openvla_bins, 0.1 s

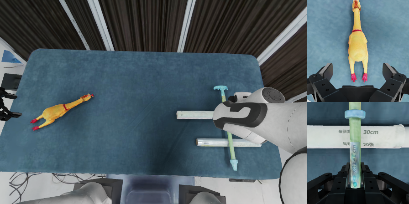R 367 105 805, 1 38 93, 100 1 -1, 16. L -574 17 693, 31 21 93, 49 81 -34, 85. Camera 844, -1 -38 -92

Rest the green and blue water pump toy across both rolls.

128 128 128 128 128 128 0 128 128 128 128 128 128 255
